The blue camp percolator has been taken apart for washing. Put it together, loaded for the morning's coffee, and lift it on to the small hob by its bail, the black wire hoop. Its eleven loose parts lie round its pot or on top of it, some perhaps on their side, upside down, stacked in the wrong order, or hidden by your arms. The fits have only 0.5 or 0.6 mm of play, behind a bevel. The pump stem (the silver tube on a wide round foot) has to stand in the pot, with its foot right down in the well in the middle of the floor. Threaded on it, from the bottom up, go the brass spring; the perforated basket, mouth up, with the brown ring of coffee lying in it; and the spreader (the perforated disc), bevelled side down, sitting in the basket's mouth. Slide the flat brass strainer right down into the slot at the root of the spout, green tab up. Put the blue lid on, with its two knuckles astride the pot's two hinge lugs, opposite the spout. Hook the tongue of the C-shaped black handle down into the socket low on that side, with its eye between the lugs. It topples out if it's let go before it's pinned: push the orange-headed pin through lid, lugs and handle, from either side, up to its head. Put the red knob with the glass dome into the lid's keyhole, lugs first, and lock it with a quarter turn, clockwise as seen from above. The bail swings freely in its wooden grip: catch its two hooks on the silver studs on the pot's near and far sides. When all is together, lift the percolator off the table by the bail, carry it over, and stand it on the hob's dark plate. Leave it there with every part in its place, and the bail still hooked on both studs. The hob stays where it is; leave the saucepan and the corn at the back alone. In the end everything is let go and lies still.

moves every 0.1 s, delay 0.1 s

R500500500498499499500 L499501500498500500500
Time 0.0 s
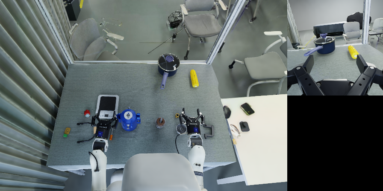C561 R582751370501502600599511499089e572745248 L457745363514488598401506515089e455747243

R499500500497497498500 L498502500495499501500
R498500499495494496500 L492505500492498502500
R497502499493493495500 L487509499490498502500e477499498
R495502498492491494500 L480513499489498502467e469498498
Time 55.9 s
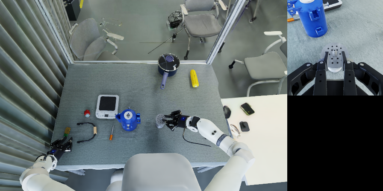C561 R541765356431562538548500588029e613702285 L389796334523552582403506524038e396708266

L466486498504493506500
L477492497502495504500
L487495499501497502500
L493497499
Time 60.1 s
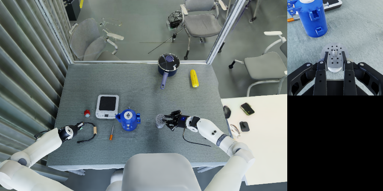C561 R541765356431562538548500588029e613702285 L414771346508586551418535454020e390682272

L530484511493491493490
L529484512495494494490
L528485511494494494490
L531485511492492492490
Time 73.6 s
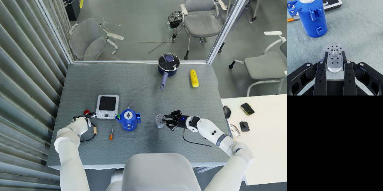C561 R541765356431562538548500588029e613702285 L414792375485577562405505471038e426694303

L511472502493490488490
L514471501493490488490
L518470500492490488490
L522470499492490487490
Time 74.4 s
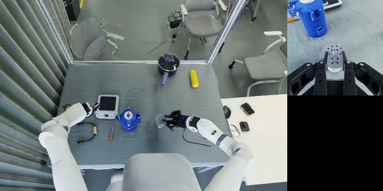C561 R541765356431562538548500588029e613702285 L433772371502593537424525440038e421675304

L534473495492490487490
L536474495492490487490
L535476495492491488490
L533478496493492489490
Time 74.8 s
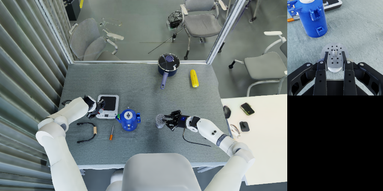C561 R541765356431562538548500588029e613702285 L447763368514595526439529426038e422670305

L524485497495495493490
L524486497495494493490
L529485495493492490490
L523486498495494492490
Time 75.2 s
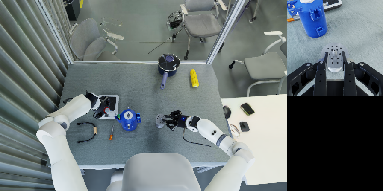C561 R541765356431562538548500588029e613702285 L459757365525595518451529418038e423669306

L522488498495494493490
L528487496493492490490
L521490498496494493490
L519492497495494493490
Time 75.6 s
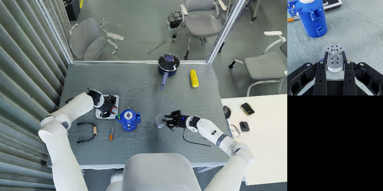C561 R541765356431562538548500588029e613702285 L468752364535593514462527412038e425668307

L527491494492491489490e508497503
L530492494491490488490e509499504
L524494496492491489490
L514497498495494493490
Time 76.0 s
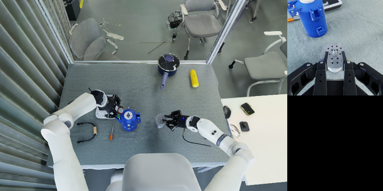C561 R541765356431562538548500588029e613702285 L480749361549587508478521405038e427669307

L512500498495494493490
L515500498493493491490
L511501498494494493490e505503502
L509503498495494493490e504504501
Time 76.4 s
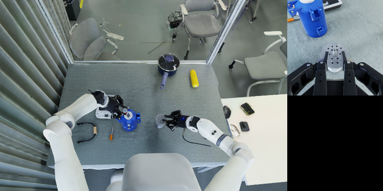C561 R541765356431562538548500588029e613702285 L485749360558581505489514402038e428671308

L507503499495494494490
L507504499495495494490
L504503500497497496490
L503503500497497496490
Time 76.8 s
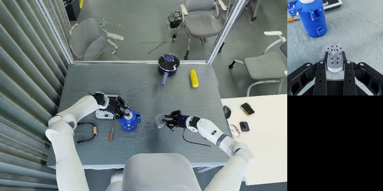C561 R541765356431562538548500588029e613702285 L488750360564577505496509400038e429674308

L503504500496495494490
L502505499496496495490
L500505500497496496490
L500504501497496496490
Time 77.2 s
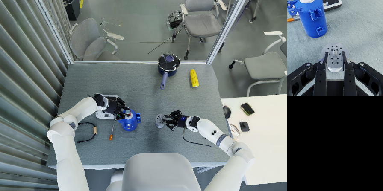C561 R541765356431562538548500588029e613702285 L489752359569572505502504400038e428677308

L499503501498498497490
Le498506498
hold
hold
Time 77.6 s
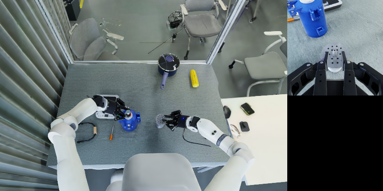C561 R541765356431562538548500588029e613702285 L489753359571570504504502400038e428679308

L498500501
L498500501
hold
hold
hold
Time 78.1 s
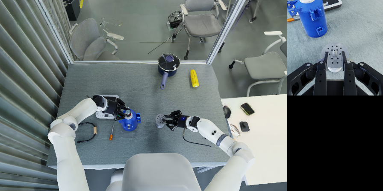C561 R541765356431562538548500588029e613702285 L489753359571571505504502400038e428680307

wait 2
L500503501
L500507501
L501509499
L502508498
L502507499
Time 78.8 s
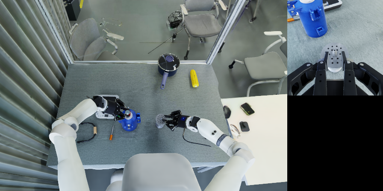C561 R541765356431562538548500588029e613702285 L488756360570571505504503400038e429681307

L502507500
L502505500
L502506499
L501507499
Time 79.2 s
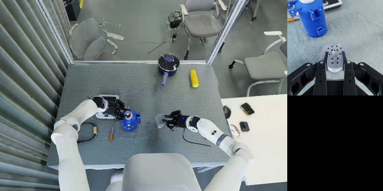C561 R541765356431562538548500588029e613702285 L488757360571571505504503400038e430683308

L501507499
L501504499
L501502499
hold
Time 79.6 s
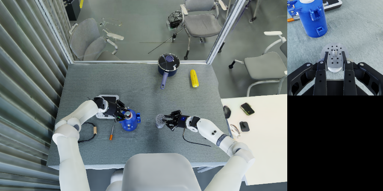C561 R541765356431562538548500588029e613702285 L488759360571571505504502400038e430684308

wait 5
L501500500500499500514
L501500500500499500509
L500500500500500500508
hold
hold
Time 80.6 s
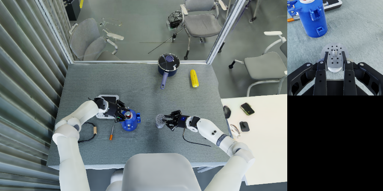C561 R541765356431562538548500588029e613702285 L489759360571571505505503400047e430684308

hold
L495495500
L490490499
L484484500
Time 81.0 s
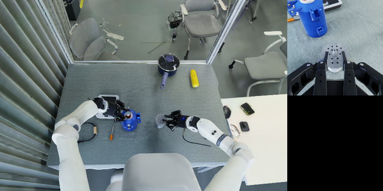C561 R541765356431562538548500588029e613702285 L487758359571571505505502400047e428683307

L481481499501499499500
L484484498508497499500
L489489496514495498500
L493491494515500501500
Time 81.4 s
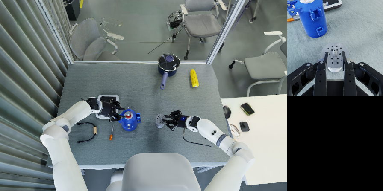C561 R541765356431562538548500588029e613702285 L481752358571569515509513401047e420677303

L493493494516504505500
L496493497515508508500
L496496496513509510500
L498496499513510511500e496492497
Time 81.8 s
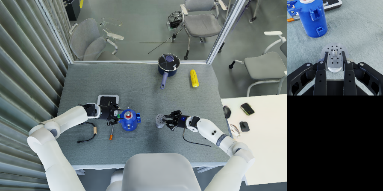C561 R541765356431562538548500588029e613702285 L479751356565572523496533406047e413673300

L498497498512511511500e498493498
L499496499511511511500
L499497499510511512500
L500497500510512512500
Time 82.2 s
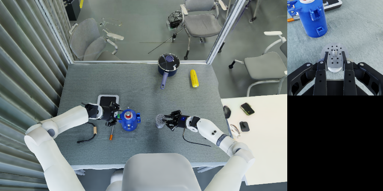C561 R541765356431562538548500588029e613702285 L478751355556579525475545414047e413669300

L501497500509512512500
L501498500509512512500
L501499499509512513500
L501499499509512513500
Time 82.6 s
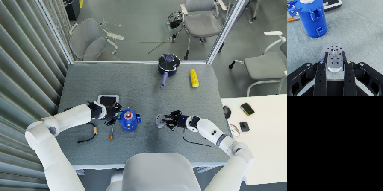C561 R541765356431562538548500588029e613702285 L477751355545585528453549427047e416665301

L501498499508513513500
L501499499508512513500
L501499500508512513500
L501499499507513513500
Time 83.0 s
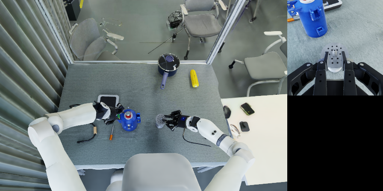C561 R541765356431562538548500588029e613702285 L477751355534589531432545442047e420661303

L501499500508512514500
L501499500508512514500
L502499499507513514500
L501499500507512514500
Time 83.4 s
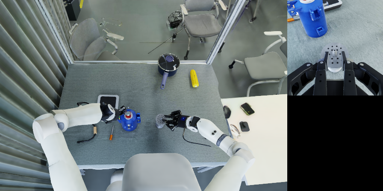C561 R541765356431562538548500588029e613702285 L477751354521591536415535460047e426657305

L502500500507512513500
L502500500507513513500
L501500500507512514500
L501499500507512514500
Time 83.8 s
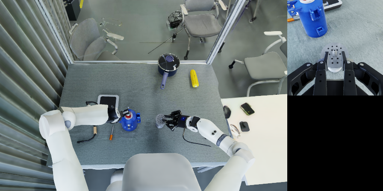C561 R541765356431562538548500588029e613702285 L477751355510590542405520478047e432655307

L502499500507512513500
L502499500505509510500e511499503
L501500499504507508500e509500502
L502501500503506507500
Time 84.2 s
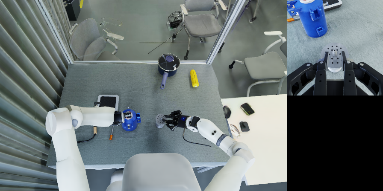C561 R541765356431562538548500588029e613702285 L477751355502587549401507492047e438653309

L501501499503506507500
L501499500502504504500
hold
hold
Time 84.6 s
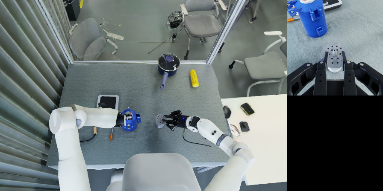C561 R541765356431562538548500588029e613702285 L477751355499586550400501497047e439654309

hold
Le490510500
Le479521499
L500502498e474528499
L500502499e475531497
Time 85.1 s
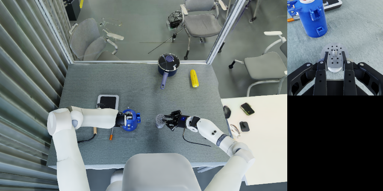C561 R541765356431562538548500588029e613702285 L477751354499586550400500498047e435658309

Le475534496
L497499502
L495498502
L496496504
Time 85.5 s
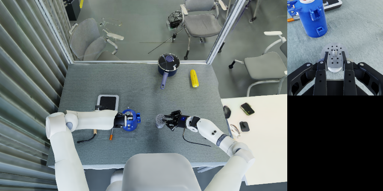C561 R541765356431562538548500588029e613702285 L478752354500587549400501498047e430665308

L497497503
L498499502
L498499501
hold
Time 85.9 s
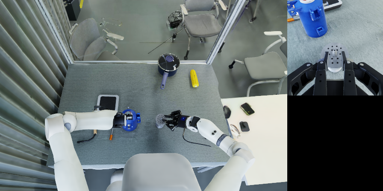C561 R541765356431562538548500588029e613702285 L477751354500586550400501498047e429666308

hold
hold
hold
hold
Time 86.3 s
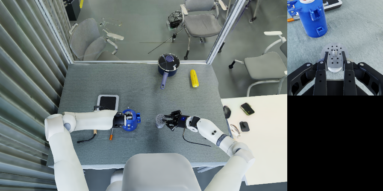C561 R541765356431562538548500588029e613702285 L477751355499586550400501497047e429666308

L501494500
L502488500498500500500
L512482503496500500500e517474503
L520479506495500500500e528469505
L524495509495501500500
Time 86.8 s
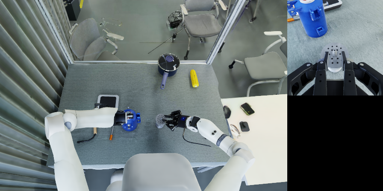C561 R541765356431562538548500588029e612702285 L481746354499590544400501497047e433662309

L521513508495500500500
L514517504497500501500e528500506
L507517503498500501500e523497504
L501514507
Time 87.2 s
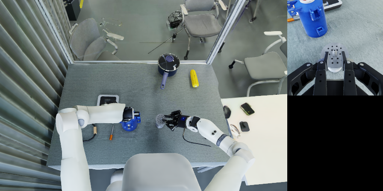C561 R541765356431562538548500588029e612702285 L487752356499592539400501497047e443660311

L500511504
L500511503
L501510505e512498501
L500510504e514497501
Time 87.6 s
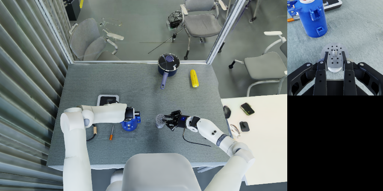C561 R541765356431562538548500588029e612702285 L487757358499592538400501496047e446661312

L500505505
L500504505
L501506504
L500507503
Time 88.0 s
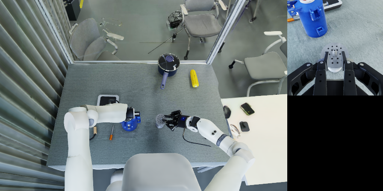C561 R541765356431562538548500588029e612702285 L487759359499592539400500497047e449662312

L500505502
L500502501500501500460
L501500501500501499460e504496500
L501500501500500500465e504496500
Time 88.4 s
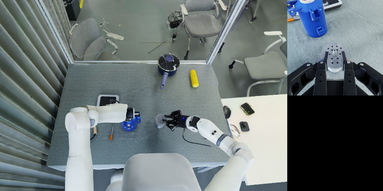C561 R541765356431562538548500588029e612702285 L487760360500592539400501497032e450663312

L500500500500500500468
L500500500500500500468
L500500500500500500468
L500501500
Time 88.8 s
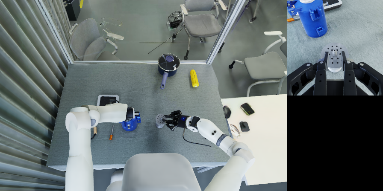C561 R541765356431562538548500588029e612702285 L487760360499592539400500497032e450662312

hold
L501501500500506500490
L501501500500512500490
L500502499500516500490
L499502498499518500490
L499502498499519500490
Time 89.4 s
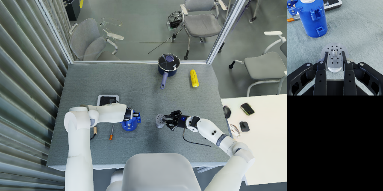C561 R541765356431562538548500588029e612702285 L487760360508592539402500519032e449660312

L499502498499520500490
L500502497499520500490
L500502497499519501490
L499502497499519501490
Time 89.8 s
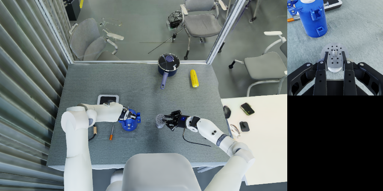C561 R541765356431562538548500588029e612702285 L487760360518592535411500546032e448658312

L499502497499519500490
L499502497499519500490
L500502497499519500490
L500502497499519501490
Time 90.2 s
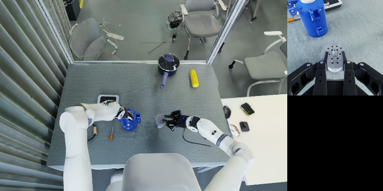C561 R541765356431562538548500588029e612702285 L487760360527592529428500569032e447658311

L500502498499519501490
L500502498499519500490
L500502498499519500490
L500502498500519500490
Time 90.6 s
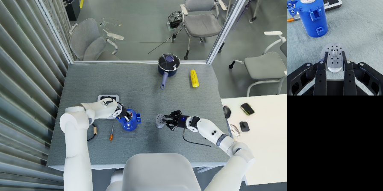C561 R541765356431562538548500588029e612702285 L487760360534592519450500587032e447659312

L500502498500520501490e496510501
L500502498499520501490e495512501
L499502498499518500490
L500502498499518500490
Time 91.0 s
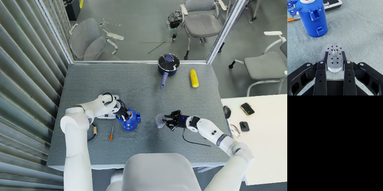C561 R541765356431562538548500588029e612702285 L487760359537592509477499597032e446662312

L500502498499518500490
L500502499500515500490
L500502499500512500490
L500502499500506500490
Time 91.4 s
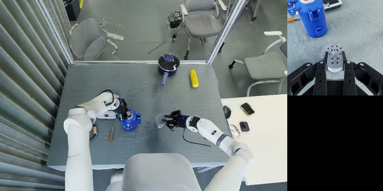C561 R541765356431562538548500588029e612702285 L487760359539592501500499600032e448665313

hold
hold
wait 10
L500496499499499501490
L500491499499497501490
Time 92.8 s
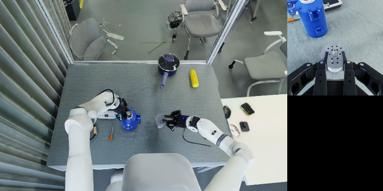C561 R541765356431562538548500588029e612702285 L487760359539592500500500600032e448665313

L500490500500495500490
L499491501501493500490
L499490502501490500490
L500488503501489500490
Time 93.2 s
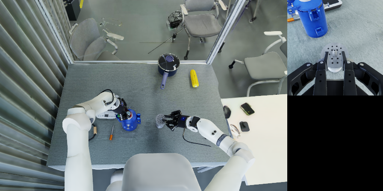C561 R541765356431562538548500588029e612702285 L487757358538592503490501599032e447662312

L499486503501487500490
L499485502501485500490
L499485502501482500490
L499485503501481500490e491485495
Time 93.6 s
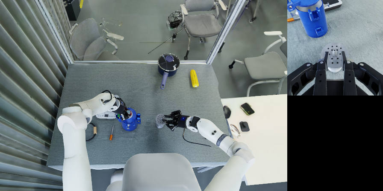C561 R541765356431562538548500588029e612702285 L487753358536593512468500595032e445656311

L496487502500481500490e489487495
L493488502500481499490
L486490501501481499490
L482492501501481500490
